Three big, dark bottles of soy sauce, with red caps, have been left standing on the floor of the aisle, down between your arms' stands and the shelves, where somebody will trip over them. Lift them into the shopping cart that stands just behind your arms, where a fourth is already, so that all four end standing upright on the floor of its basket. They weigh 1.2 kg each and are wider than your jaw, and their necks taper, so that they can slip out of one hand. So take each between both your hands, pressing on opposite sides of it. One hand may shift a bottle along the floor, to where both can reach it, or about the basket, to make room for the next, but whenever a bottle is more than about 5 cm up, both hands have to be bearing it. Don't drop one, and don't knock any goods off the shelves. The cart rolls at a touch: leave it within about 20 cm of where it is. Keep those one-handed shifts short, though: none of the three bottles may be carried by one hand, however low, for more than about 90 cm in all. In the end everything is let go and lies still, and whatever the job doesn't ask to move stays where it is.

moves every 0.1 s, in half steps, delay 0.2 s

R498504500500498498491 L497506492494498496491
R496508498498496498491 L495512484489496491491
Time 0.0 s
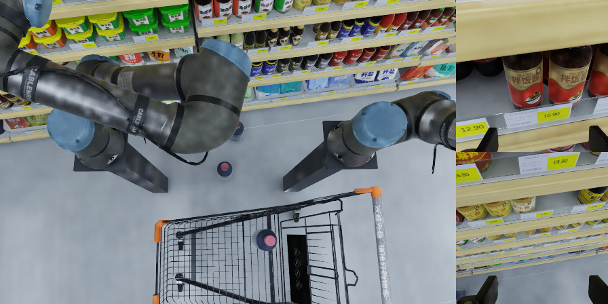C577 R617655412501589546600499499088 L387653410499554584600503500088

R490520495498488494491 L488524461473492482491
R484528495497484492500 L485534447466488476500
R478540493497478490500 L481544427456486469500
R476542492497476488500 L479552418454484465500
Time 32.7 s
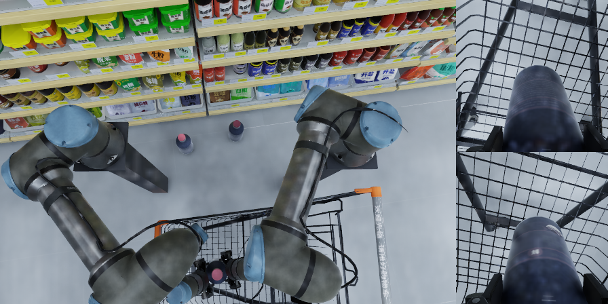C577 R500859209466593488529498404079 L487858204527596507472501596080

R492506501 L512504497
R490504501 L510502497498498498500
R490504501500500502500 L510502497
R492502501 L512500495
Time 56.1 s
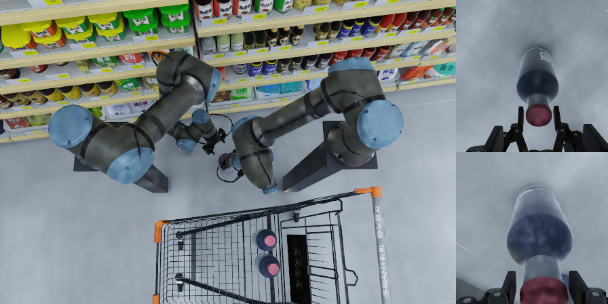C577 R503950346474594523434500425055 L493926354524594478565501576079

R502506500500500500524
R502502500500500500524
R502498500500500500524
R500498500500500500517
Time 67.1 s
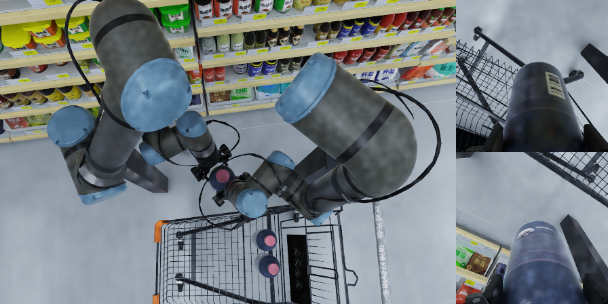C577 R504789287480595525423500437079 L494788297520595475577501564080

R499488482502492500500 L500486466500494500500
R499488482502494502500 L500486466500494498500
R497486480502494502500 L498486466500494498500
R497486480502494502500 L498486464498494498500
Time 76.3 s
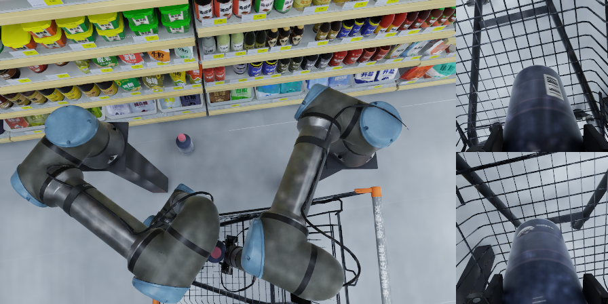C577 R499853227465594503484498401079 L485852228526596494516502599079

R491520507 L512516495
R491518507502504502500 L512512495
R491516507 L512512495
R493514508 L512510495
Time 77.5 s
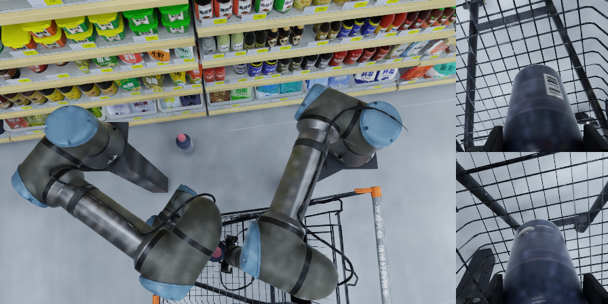C577 R499862227465594504483498402079 L485860229526596494518502598079

R493504508 L512500493
R493504508 L512500493
R493504508 L512500493
R493506508 L510500493
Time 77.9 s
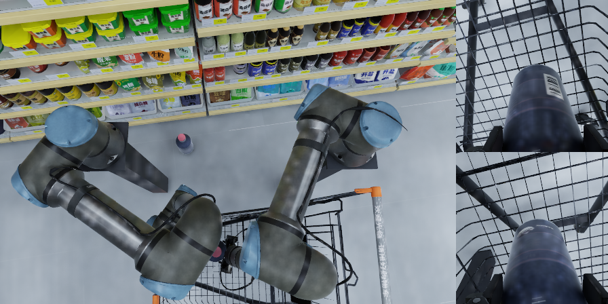C577 R499863227465594504482497402079 L485862229526596493518502598080

R493504508 L510500495
R491504507 L510500495
R493504508 L512500495498502496500
R493506508 L512500495
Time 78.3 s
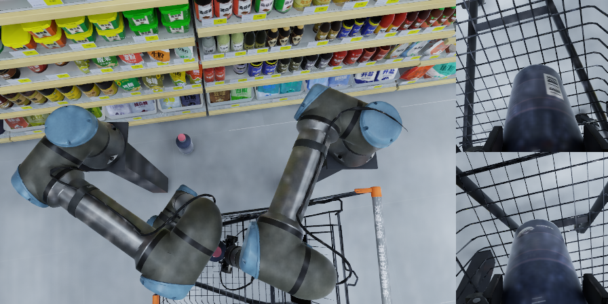C577 R499864227465594504482497402079 L485863229526596493518502598080

R493504508 L512500493
R493504508 L512500493
R493502508 L512498493
R491500507 L510496493
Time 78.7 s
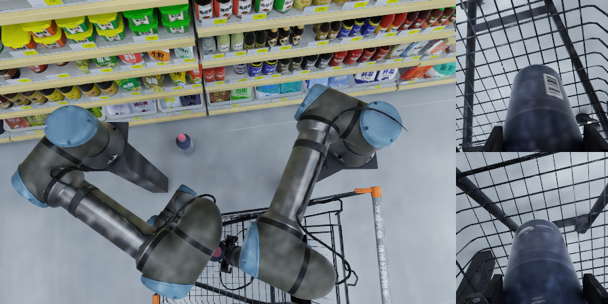C577 R499865227465594504481497402079 L485864229526596493519502598079

R491498507 L510494493
R491498507 L510494493
R493498508 L512494493
R493498508 L512494493
R493498508 L510494493
R493498508 L510494493
R493498508 L510494493
R493498508 L512494493
R493498508 L512494493
R493498508 L510494493
R500500504 L500498498
R508500499 L490502503
R514478499 L484480505
R520458499 L480460507
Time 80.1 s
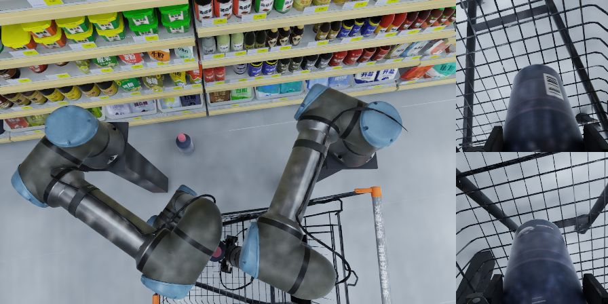C577 R499865227464593504481497402079 L485864229528596492519502598079

R514416499 L482414497502502500500
R510392497 L487386489502504500500
R506370502500502502500 L481360481506510500500
R503366508500504504500 L479354479508516503500
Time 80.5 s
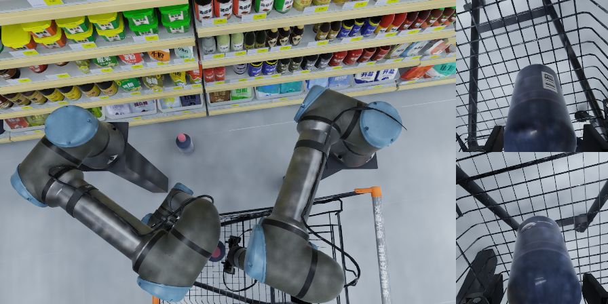C577 R502853227464593505481498402078 L481852228527596493520502598079

R499360522500506504500 L478356495508528505500
R494358530498508504500 L483360515504536506500
R489370541496510506500 L487384543499542510500
R487384547496512506500 L492402556495544510500
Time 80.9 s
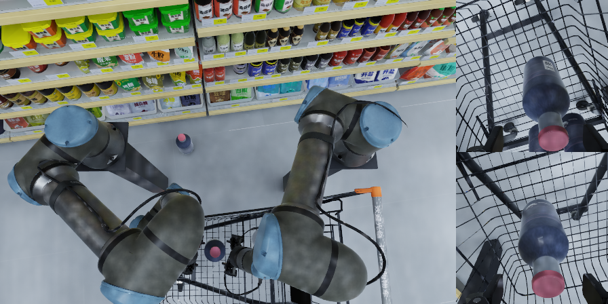C577 R502829230463593506478497402078 L477826228524597493535498594079

R485408553498512506500 L497430570493544512500
R483420553496512504500 L499442574491542509500
R484442555496512506500 L503460578491538509500
R484452557494512504500 L501468578490538507500
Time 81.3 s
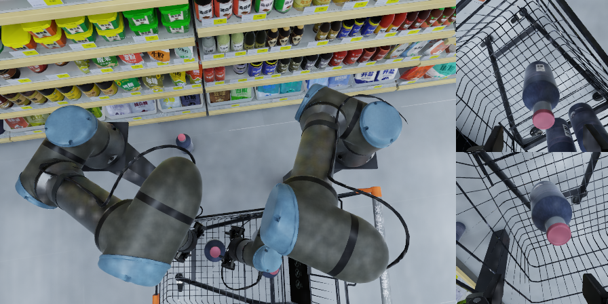C577 R500812237461592506472494404078 L476812237515598485556504583079

R486468557494512504500 L503482578490536507500
R484474559494512504500 L501488578488534507500
R486486561494510504500 L503496578490532505500
R486492563494512502500 L501500580488532505500
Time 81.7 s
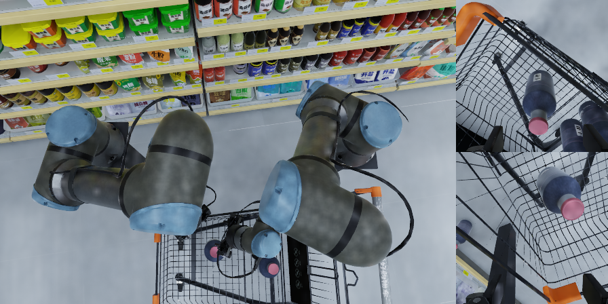C577 R498805248459591506465490407078 L476807251505597476574512567079

R486502565492512501500 L501506580490534503500
R488508567492512499500 L501510582488534505500
R487518571492512499500 L501516582488534503500
R487522573492512497500 L500522586488534501500
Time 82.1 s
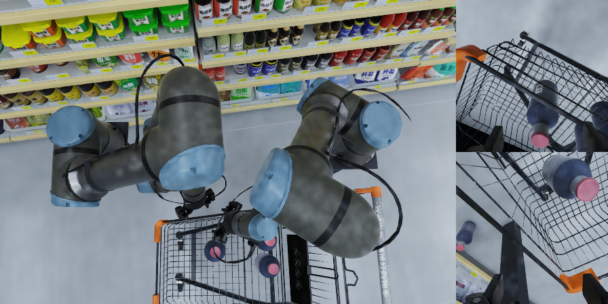C577 R495803259458591505459486410078 L476808266496595469585519549079

R487532577490512497500 L498528588488536499500
R487538579490510495500 L496534590488538499500
R489550583490510495500 L494540594486540497500
R491558582490510495500 L492546596486540495500
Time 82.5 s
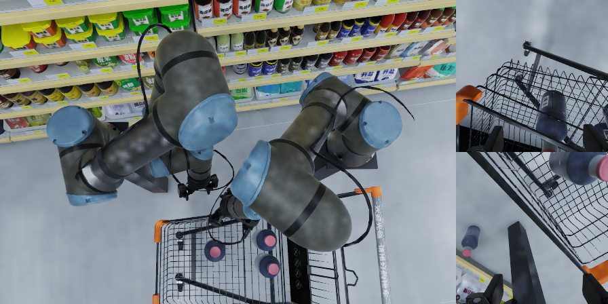C577 R493808272459591503452481414078 L475812281488592464594523527079

R495570582488510495500 L486552599486542493500
R499576582488510495500 L484554599486542493500
R505586582488508495500 L477560601487544489500
R509590581490508495500 L475564601487544487500
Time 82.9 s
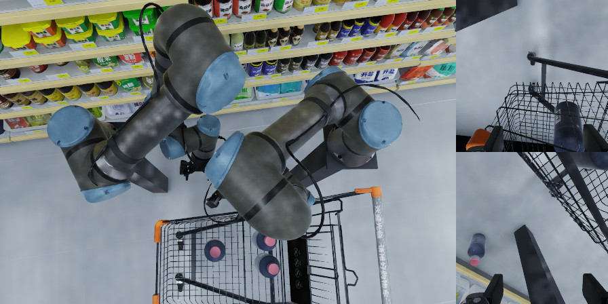C577 R491819286462593499446477419078 L474820298481590460598521500079

R515600579490506497500 L469574600487546483500
R521604580490506497500 L466578598489546483500
R527612582490504499500 L464590596491550483500
R531616582492504499500 L464598594493554484500
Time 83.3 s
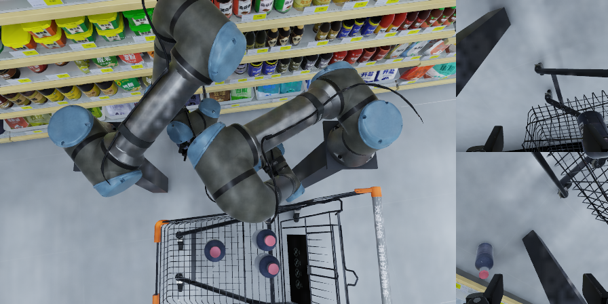C577 R493838302464593493441472424078 L468834319477588458594509468079

R533620576496504502500 L468610584495560488500
R534620570498504500500 L471614576499562492500
R530618562500504498500 L476620567502562496500
R526616558502504498500 L476622561504562496500
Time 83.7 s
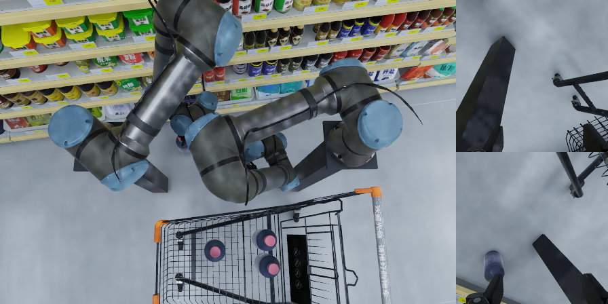C577 R499859316463593491440469427078 L463852335471589465577500436079

R523616550506504496500 L476630557504562496500
R525618548510504495500 L472634554504562496500
R523616544512502493500 L470638554502562496500
R523616542512502493500 L468638554502562496500
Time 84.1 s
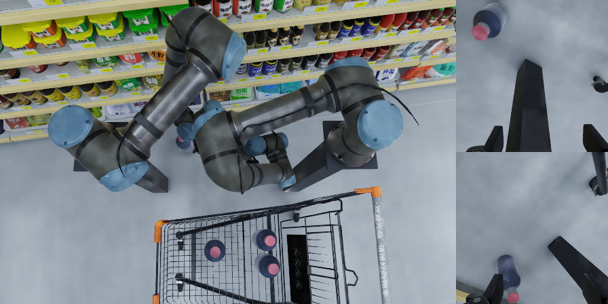C577 R503877324465593494438471427078 L459872345463590479551501414079

R521612539514502493500 L468640554502562498500
R522610537516502493500 L466640554504560498500
R522606531519502491500 L464638554502558496500
R522604528519502491500 L460636556500556496500
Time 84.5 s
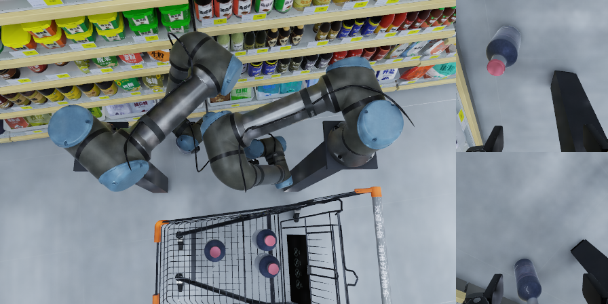C577 R506898332469595502435480426078 L454897355460592496514502401079

R523592522518502493500 L462620554498550496500
R523582518518500493500 L463608550498544496500
R521562509516500495500 L467582540496534496500
R518550507514500497500 L472566534496526496500
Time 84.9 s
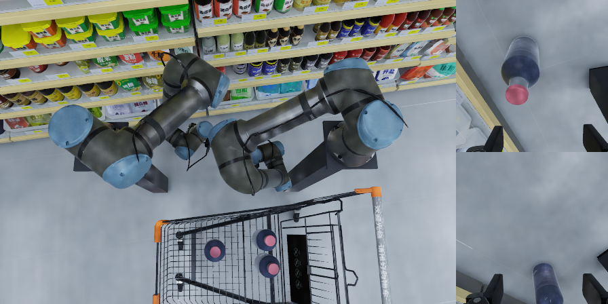C577 R510916336473595513434492425078 L448921365463593509480502402079

R514532505510500499500 L480540523496516498500
R510524503506500498500 L487528515498510498500
R506510500 L494512506
R502504500 L496506502
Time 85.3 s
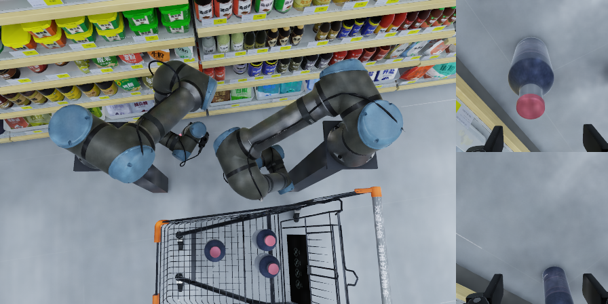C577 R513925337475595521434499425078 L444932371468594513465500406079

R502500502
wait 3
L494514506
L487528511
L479556519
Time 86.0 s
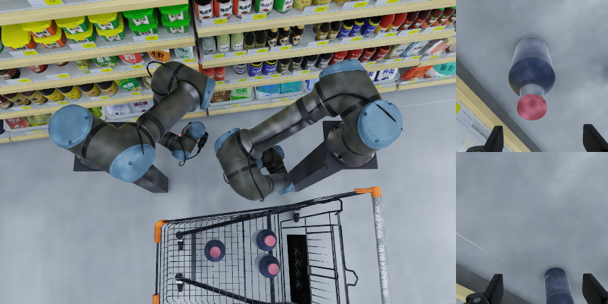C577 R513925337475595521434499425078 L443933371468594513464501407079

L475574520
L479580517
L485570511
L494550504
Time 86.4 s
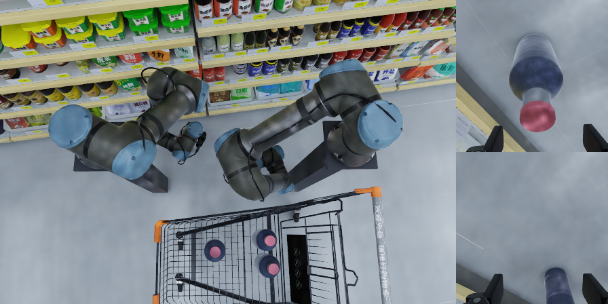C577 R513925337475595521434500425078 L439945375468594513464501407079

L496536502
L498518498
L500508500
hold
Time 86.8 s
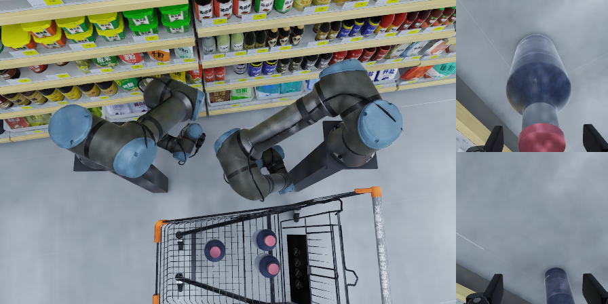C577 R514925337475595521434500425078 L439952376468594513464501407079

hold
hold
L500498502500500500460
L500498502500500500460
L500498502500500500460
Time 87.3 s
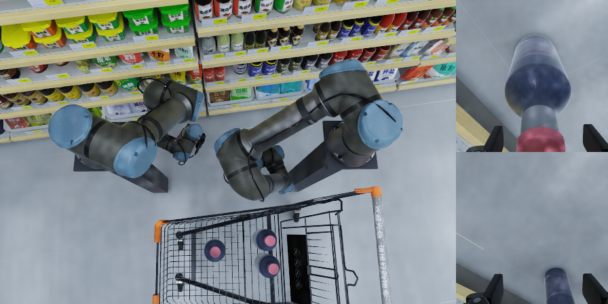C577 R514925337475595521434500425078 L438953375468594513464500407079

L500500502500500500469
L500500500500500500475
L500500500500500500475
L500500498500500500475
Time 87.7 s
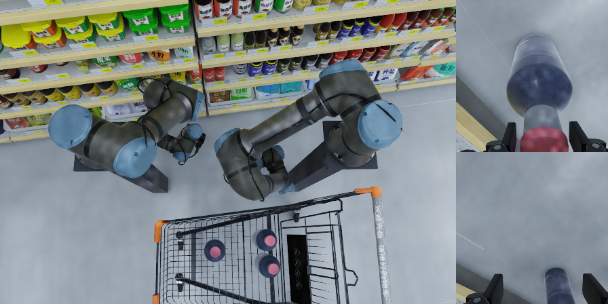C577 R514925337475595521434500425078 L438952376468594513464501407055

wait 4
L502488498
L504476498500496500490
L514468495500482500490
L526470498500470498490
L537482488500456498490
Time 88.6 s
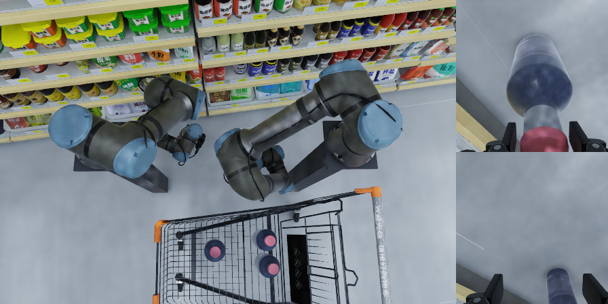C577 R514925337475595521434500425078 L439950374467594512466500406055

L543490485500448500490
L549498481502442500490
L551498479502440500490
L553498479502436500490
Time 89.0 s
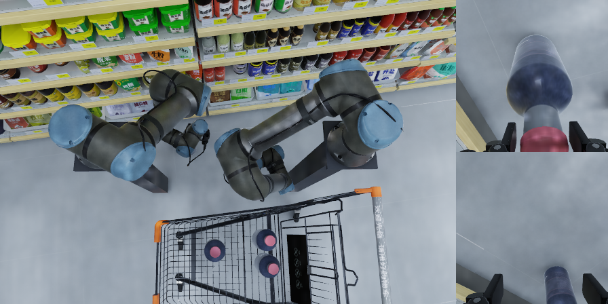C577 R514925337475595521434500425078 L446947371466594500498500400055

L557498480500432500490
L559498482500430500490
L560500478500430500490
L562498478502430500490
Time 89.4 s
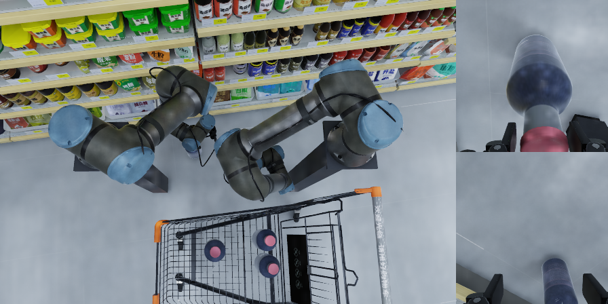C577 R514925337475595521434500425078 L454947366467594488533500406055

L562498478502430500490
L562498478502428500490
L562498478500428500490
L564498478500428500490
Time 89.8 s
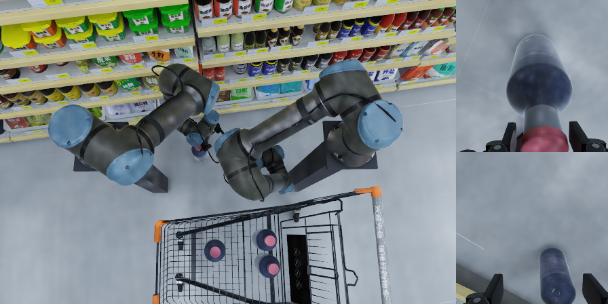C577 R514925337475595521434500425078 L464947361475594476571501429055

L563498480500430498490
L563500480502428500490
L562500478502428500490
L560500474500428500490
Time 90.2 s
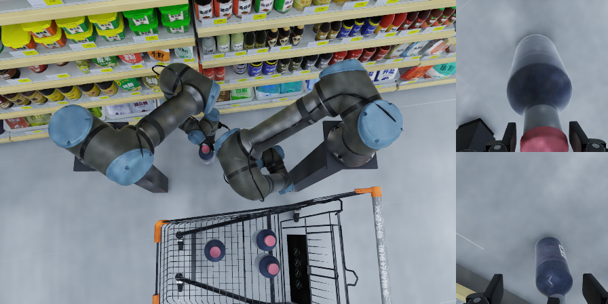C577 R514925337475595521434500425078 L476947356490594467596500473055

L560500472500428498490
L558500474500430500490
L556502472500430500490
L554500473500434500490
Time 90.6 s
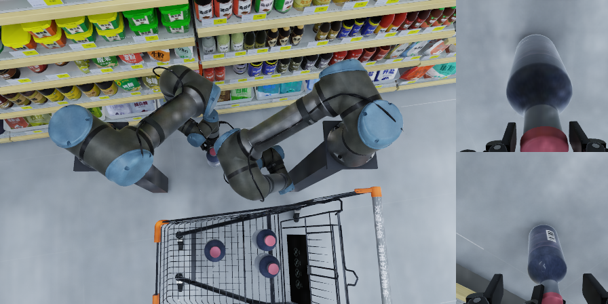C577 R514925337475595521434500425078 L487947352506594466598501518055

L556500478500436498490
L549500481500444500490
L545502483500448500490
L535506484500458500490
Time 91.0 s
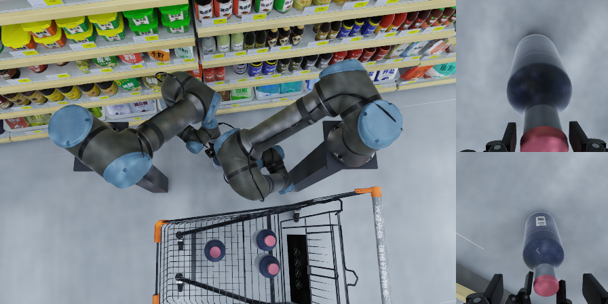C577 R514925337475595521434500425078 L496947348517594470586501551055

L529510486498464498490
L521514491500476498490
L516512495500484500490
L508508499500492500490
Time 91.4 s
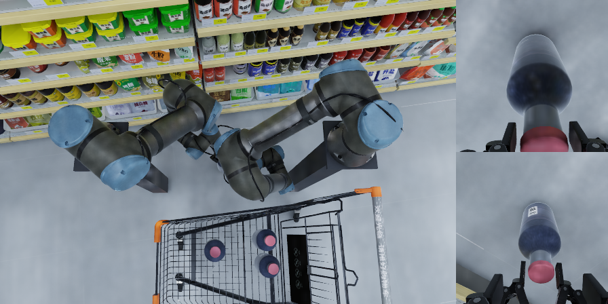C577 R514925337475595521434500425078 L502948345524594476570501572055

L504504500
hold
hold
hold
